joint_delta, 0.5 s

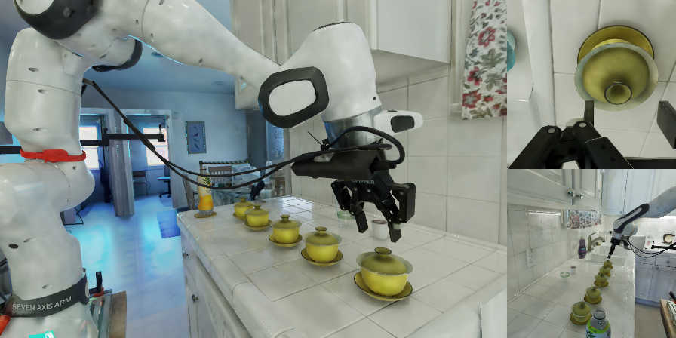R joints -23 10 -13 -117 19 139 -52, 540 -349 120, 30 -1 -95, -6 100 -3, 57. Camera 149 -623 280, 47 88 -9, 88 -47 -5

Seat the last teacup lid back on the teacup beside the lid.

R499382496488440391564531
